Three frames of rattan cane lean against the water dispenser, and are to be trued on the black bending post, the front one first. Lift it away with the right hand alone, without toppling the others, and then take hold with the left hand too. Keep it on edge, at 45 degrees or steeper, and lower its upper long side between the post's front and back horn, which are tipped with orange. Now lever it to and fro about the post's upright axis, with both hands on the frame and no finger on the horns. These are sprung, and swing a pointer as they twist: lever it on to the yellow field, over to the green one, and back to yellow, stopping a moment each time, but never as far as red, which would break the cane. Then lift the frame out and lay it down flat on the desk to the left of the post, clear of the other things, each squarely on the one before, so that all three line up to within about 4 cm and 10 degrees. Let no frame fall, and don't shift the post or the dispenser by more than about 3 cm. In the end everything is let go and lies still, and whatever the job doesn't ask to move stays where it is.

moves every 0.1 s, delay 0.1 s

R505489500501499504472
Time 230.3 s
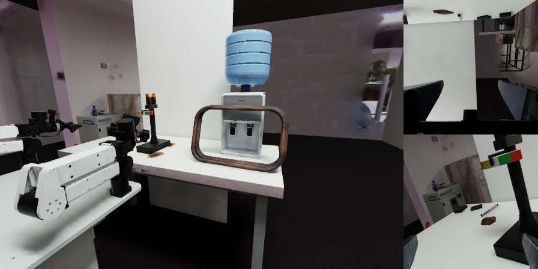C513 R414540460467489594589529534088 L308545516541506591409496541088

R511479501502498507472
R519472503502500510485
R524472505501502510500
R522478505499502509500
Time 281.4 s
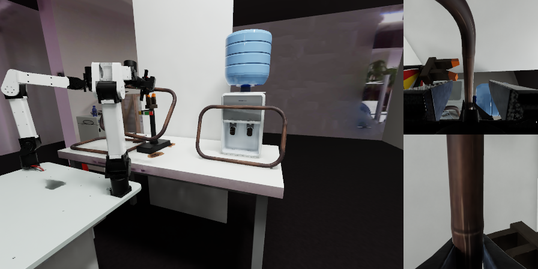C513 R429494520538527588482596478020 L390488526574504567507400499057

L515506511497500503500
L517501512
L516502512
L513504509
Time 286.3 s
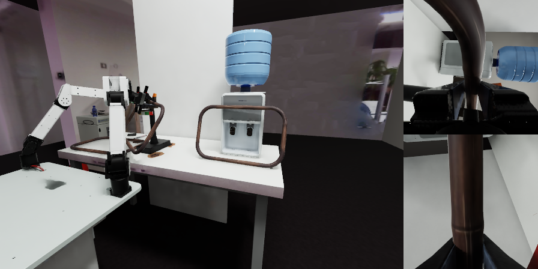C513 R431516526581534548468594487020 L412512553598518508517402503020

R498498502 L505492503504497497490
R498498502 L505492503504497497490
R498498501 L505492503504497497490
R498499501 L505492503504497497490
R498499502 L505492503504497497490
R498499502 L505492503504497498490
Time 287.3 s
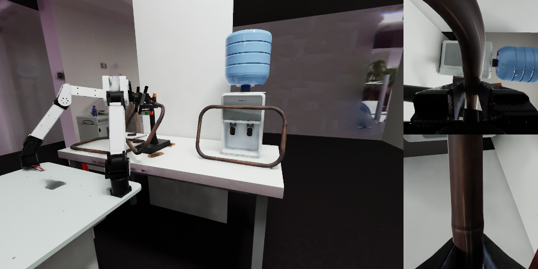C513 R431516526581532549470595487020 L412513553598517509517402504020

R498497517501478504490 L495490511504475498490
R498497518500475504490 L494491510503472498490
R498497518500473504490 L492492510502471498490
R497497518499472503490 L491492509502471498490
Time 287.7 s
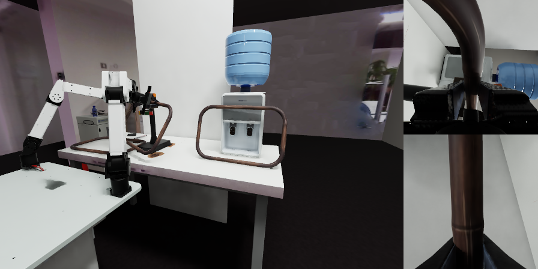C513 R435516530567534566472594480020 L410512552592519534517402508020

R495498517499472503490 L490493508502472498490
R493498516498472502490 L488494507501473498490
R492499515498472502490 L487495506501474498490
R490499514498472502490 L486496504500474498490
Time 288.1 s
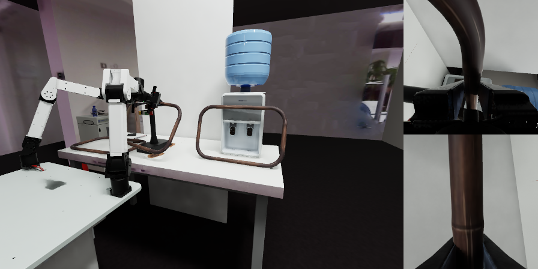C513 R438516535549536580477593472020 L408512550579520557515402513020

R489499513497471502490 L485497503500474499490
R488500512497471501490 L485498502499474499490
R487501512497471501490 L485498501499475499490
R486501512497471501490 L485499500498476499490
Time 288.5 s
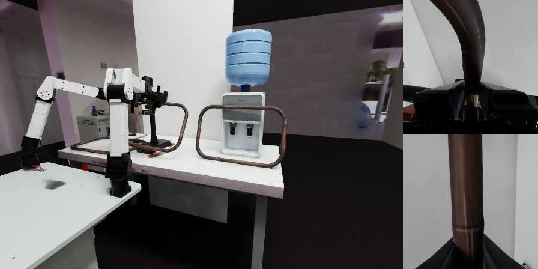C513 R439516539529538588483592466020 L406512547564520574512402516020

R486502512497472502490 L485501500498476500490
R486504511497472502490 L486502499498475501490
R486504510497474502490 L486503500498476501490
R486504506497480502490 L486503502498482501490
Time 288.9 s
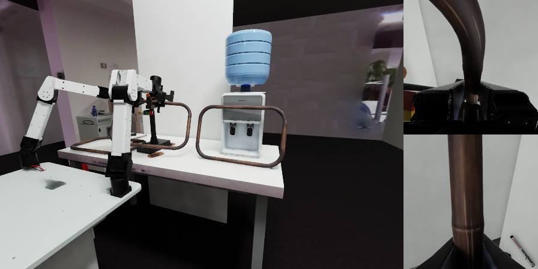C513 R438516544505540592492592461020 L405512544544522587508402520020

R488503504498485502490 L489501503499487501490
R490503504499487502490 L491500503500489501490
R491502505499487502490 L493499502500489500490
R493501505499488502490 L495498501500490500490
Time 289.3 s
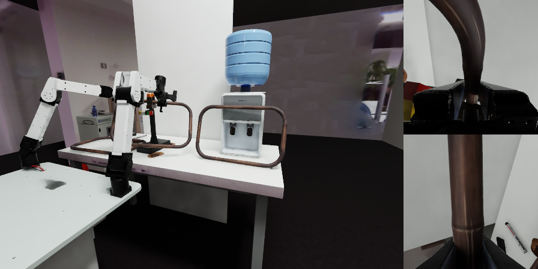C513 R438516546494541591496591459020 L404512542533523591506403522020

R494500505500489501490 L496497501500491499490
R494500503500492501490 L496498502500494499490
R495500501500495501490 L496498503500497499490
R495500501501496501490 L496498504
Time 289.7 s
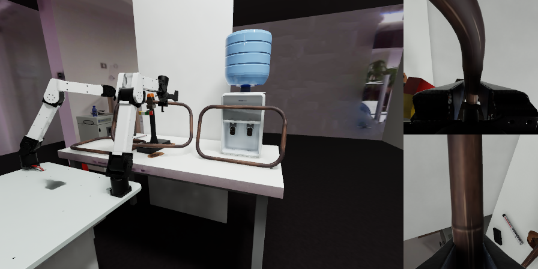C513 R437516548488542590498591458020 L404512542527523594505403523020

R495500501501496501490 L496498504
R495500501501496501490 L497498504
R495500501501496501490 L497498504
R496500501501496501490 L497498504
R495500501501496501490 L497498503
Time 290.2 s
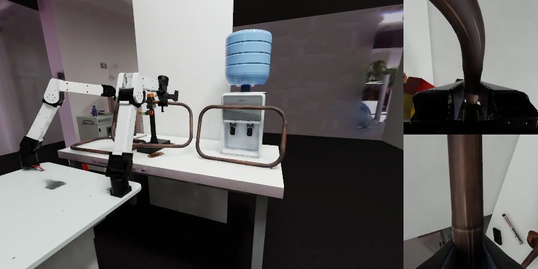C513 R437516548488542590498591458020 L404512542527523593505403523020

R495500501501496501490 L497498503
R495500501501496501490 L497498503
R495500501501496501490 L497498503
R495500501501496501490 L497498503
R495500501501496501490 L497498503
R495500501501496501490 L497498503
R496500501501496501490 L498498502
R495500501501496501490 L498498502
R495500501501496501490 L498499502
R495500501501496501490 L498498502
R495500501501496501490 L498498502
R495499501501496501490 L498499502
R495500501501496501490 L498499502
R495500501501496501490 L498499502
R495500501501496501490 L498498502
R495500501501496501490 L498499502
R495500501501496501490 L498499502
R495499501501496501490 L498499501
R500499499501503501490 L503498502501506499490
R505499497501510501490 L508497503501513499490
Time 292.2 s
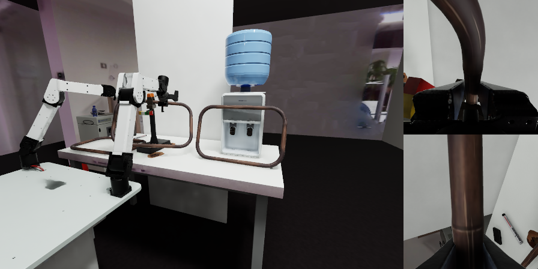C513 R437516547488542590498590457020 L404512542527523593505403523020

R507500492501516501490 L510497504500519500490
R507500490501519501490 L511497504500523500490
R507501487500521501490 L512498504500526500490
R506501486500522501490 L513498503500528500490
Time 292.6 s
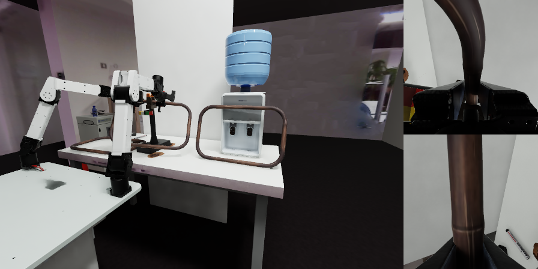C513 R438516543506543590489590458020 L405512544543524587509403522020

R505502485500522501490 L513498502500528500490
R504503483499521501490 L514499500501528500490
R504504482498521502490 L514499497501528501490
R503505480497522502490 L515500495500528501490
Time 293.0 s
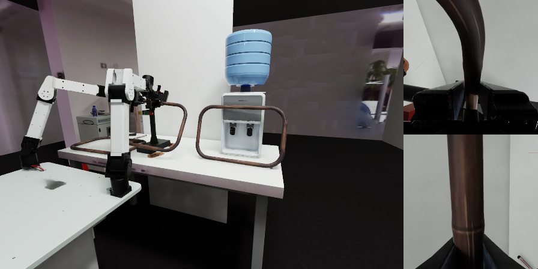C513 R438516538531542585478590463020 L406512549566526571516403520020

R502506479497523502490 L515501493500528502490
R502508478496523502490 L515502492499527502490
R501511477494523502490 L515505490499527503490
R500511476493523502490 L515506490499527502490
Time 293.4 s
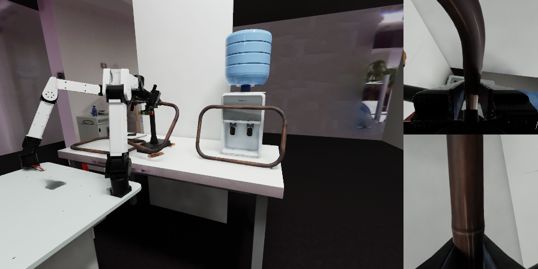C513 R435515532554542573467590472020 L408511552585527546522404515020

R500512475493523501490 L515507488498527502490
R502512475492522500490 L515508487498524503490
R505512478491517499490 L513509486498518503490
R505510483492512499490 L511507487498514502490
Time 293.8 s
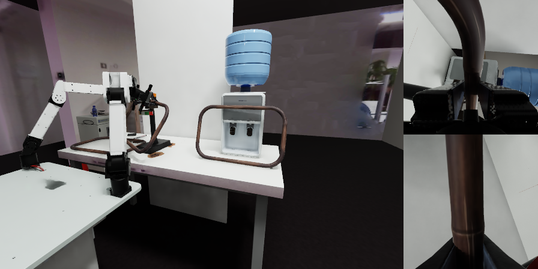C513 R432515528567544560459589480019 L410511554593527527525404510020

R504508487493509499490 L511506488499511502490
R503507489494507499490 L510504489499510501490
R502506491495506499490 L510503491499509501490
R501504494495506499490 L510502492499508500490
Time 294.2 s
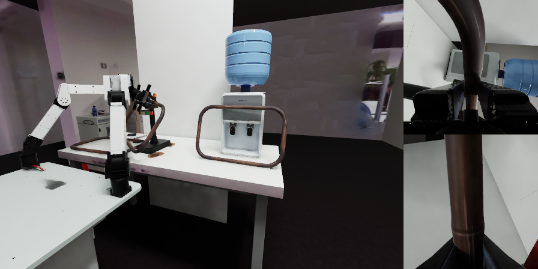C513 R430515527572545553457589484019 L411511555594528518527404508020

R500503496496505499490 L510501493500507499490
R500503497497503499490 L510500494501506499490
R501503498497502499490 L509500494501504500490
R501503498 L508500494
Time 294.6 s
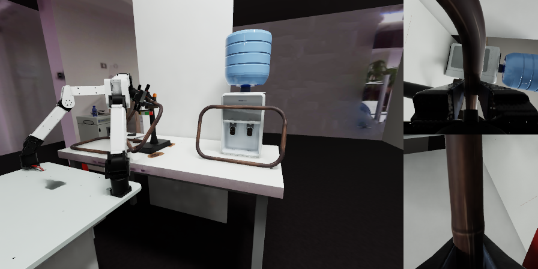C513 R430515526575545548457589485019 L412511555596528511527404508020

R502503498 L508500494
R502503499 L508500494
R502503499 L508500494
R501503499 L508500494
R501503499 L508500494
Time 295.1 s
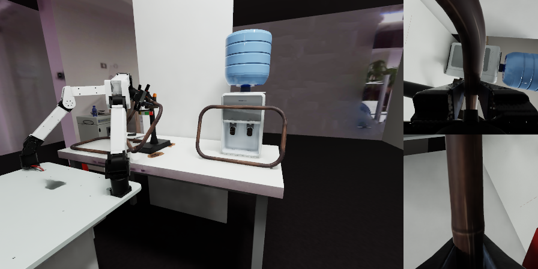C513 R430515526575545548456589485019 L412511555595528510527404508020

R502503499 L508500494
R501503499 L508500494
R501502499 L508500494
R501502499 L508500494
R501502499 L508500494
R501502499 L508500494
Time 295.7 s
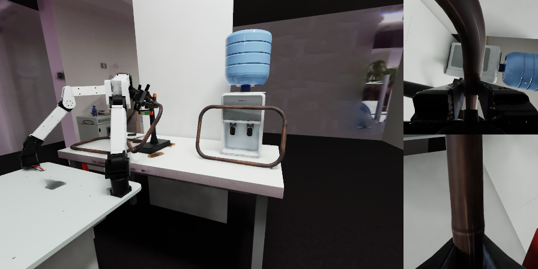C513 R430515526576545547457589485019 L412511555595528510527404508020

R501502499 L508500494
R501502499 L508500494
R501502499 L508500494
R501502499 L508500494
R501502499 L508500494
R501502499 L508500494
R499499506500493500490 L506497498503495498490
R498497514502486501490 L504495502503488497490
R499498516501481501490 L501496502503482498490
R500498516501478502490 L499496502503478499490
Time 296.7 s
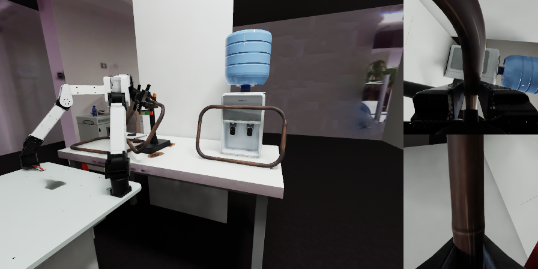C513 R431515527573544553460590481019 L411511554595527516526404510020

R500498517500476502490 L497497501502475499490
R500498517500475501490 L496498501502474499490
R502499515500476500490 L496499498502476499490
R504499513500478500490 L496500495502478499490
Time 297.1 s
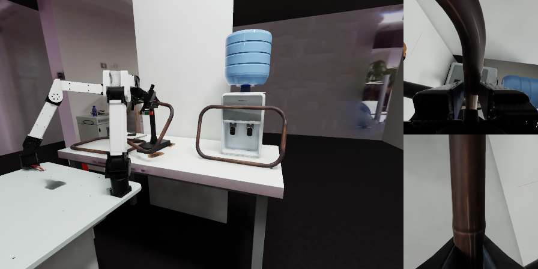C513 R434515531558545568465589471019 L408511553587528540524404517020

R503486509501483498490 L498487493504484498490
R503473506503487496490 L500475492506489497490
R502456502507493494490 L500458493510494496490
R501439501511496493490 L500440493513497494490
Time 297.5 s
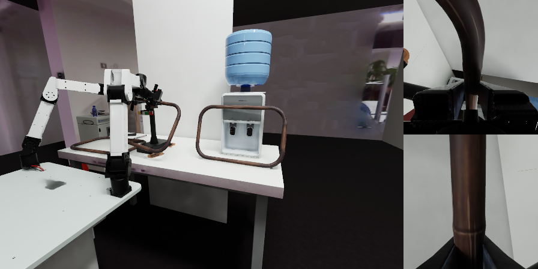C513 R436513535544545578472589464019 L407509552578528557520404520020

R500430500514498493490 L501429493515499492490
R500438498512499494490 L502437489513501492490
R502466496505500496537 L504465488507502496490
R503489496501501498537 L507487488503503499490
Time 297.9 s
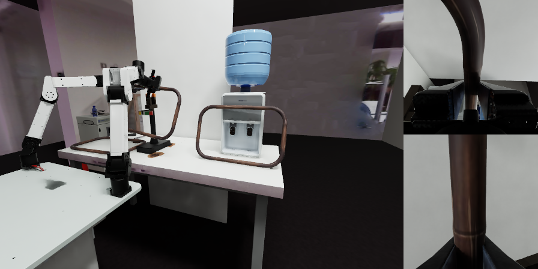C513 R435491536543528586479595479022 L405487553577511563510401505020

R504501497498502499529 L509500487501504501490
R503499497499502499509 L514502481500508501490
R503497497 L519501475500511501490
R503496497 L519501475500511501490
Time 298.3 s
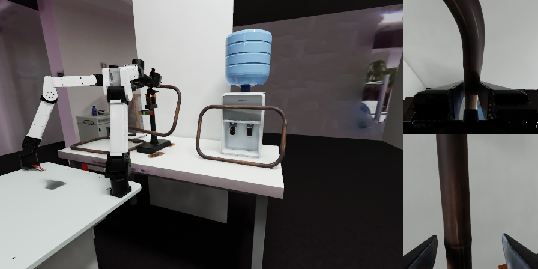C513 R435491536543529585479595478055 L403485556573509568509400504020

R502496498 L516501479500510501490
R498496487500501500510 L506496486500505500490
R495496477500502500510 L498490491
R491495467500502500506 L494490488
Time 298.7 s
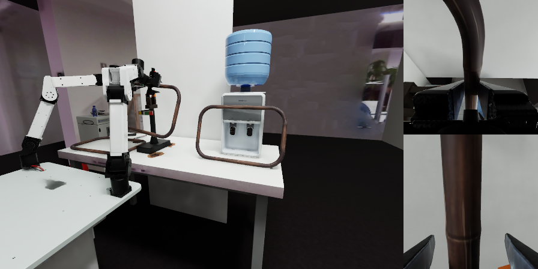C513 R435490532545529584479595478064 L407485551578511562510401504020

R489495464 L491491482
R490497469 L491493482
R489496469 L493496483
R487497467499500500500 L492497484
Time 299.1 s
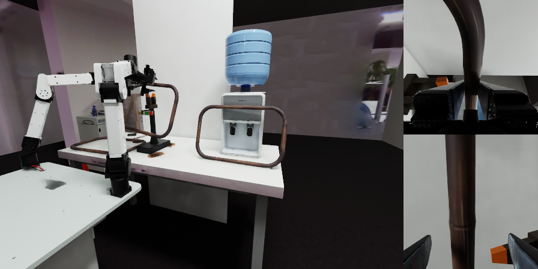C513 R431487519546528584479596479065 L404484545578511561510401504020

R486496465 L491496482
R489495464499498500500 L492494480
R491495464499496499500 L493494480501501498490
R493495468500496499500 L494495483
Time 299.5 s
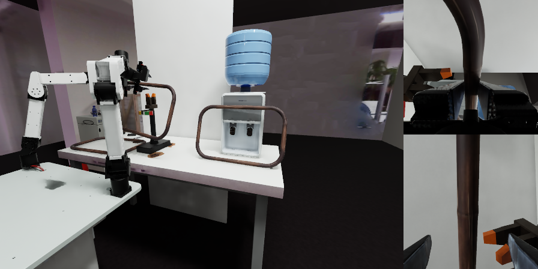C513 R427485507544528585480596479065 L402484539578511561511401504020

R507497472500497499500 L491496492500502499490
R520500475500497499500 L488497500
R524500477500497498500 L487498502
R523498479501496498500 L483499505500502498490
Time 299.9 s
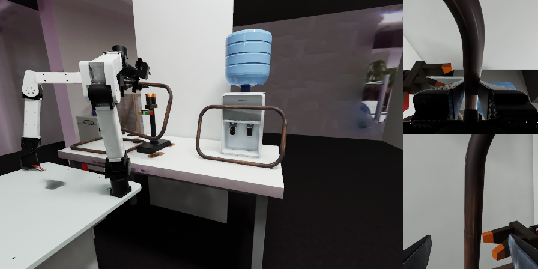C513 R432483495542527587481596479065 L399484536579510560510401504020

R524497480501495498500 L480499505500503498490
R522497481501495499500 L480498504501503498490
R522497483502495498500 L478498504501503498490
R525498485503495498500 L476500504500504498490
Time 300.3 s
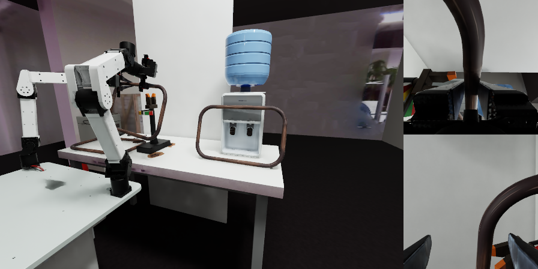C513 R443481486540524588483597481065 L390485540580510560510401504020

R527497486503495498500 L475501504500504499490
R528499490503496497500 L476501504500504499490
R530502493503497496500 L478501502501505499490
R532503494503497496500 L478502502501506499490
